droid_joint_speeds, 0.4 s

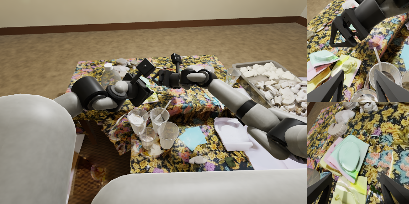R joints -25 23 -32 -93 70 33 9, 627 6 189, 62 62 -49, 36 -78 -52, 66. L joints -11 63 -26 -146 36 40 -2, 487 61 257, 63 -57 -53, -75 -61 -24, 42. Torso joints 113. Base. Camera 64 57 631, 69 -3 -72, -3 -100 1

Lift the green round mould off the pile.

[-0.03, -0.13, 0.00, 0.13, 0.00, 0.00, 0.02, 0.26, -0.12, 0.07, -0.13, 0.07, 0.06, -0.10, 0.07, 0.53, 0.000, 0.000, 0.000, 0.000]
